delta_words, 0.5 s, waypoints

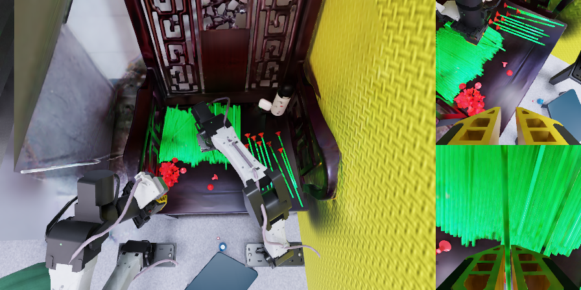R -41 812 315, -10 98 16, 97 5 24, 4. L -167 625 96, 58 71 39, 58 -2 -81, 13. Camera 906, -2 93 36, 100 2 0

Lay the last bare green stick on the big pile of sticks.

R left 4 down 31 away 47 cw 16 tipright 2 close 4 L right 0 tipaway 0
